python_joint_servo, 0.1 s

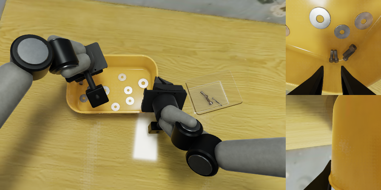R joints -65 20 -111 -90 -76 39 -48, 480 -17 65, 82 6 -57, 3 99 13, 3. L joints -41 37 -45 -83 -59 -36 -64, 522 170 56, 21 3 -98, -37 93 -5, 26. Camera 269 68 656, 28 -7 -96, -5 -100 6
right.servo_j([-1.131, 0.352, -1.940, -1.571, -1.327, 0.679, -0.833])
right.gripper.move(0.003)
left.servo_j([-0.711, 0.651, -0.784, -1.451, -1.022, -0.620, -1.121])
left.gripper.move(0.026)

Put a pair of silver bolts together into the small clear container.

right.servo_j([-1.131, 0.353, -1.942, -1.572, -1.324, 0.675, -0.836])
right.gripper.move(0.000)
left.servo_j([-0.707, 0.635, -0.783, -1.433, -1.043, -0.619, -1.116])
left.gripper.move(0.027)
